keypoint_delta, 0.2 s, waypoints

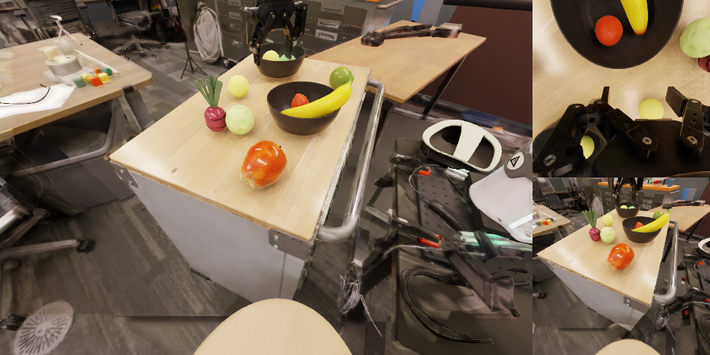R 14 190 538, -3 100 3, -88 -1 -48, 78. Camera 310, -1 75 67, 100 1 0

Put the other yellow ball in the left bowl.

R430510544486499525527501461
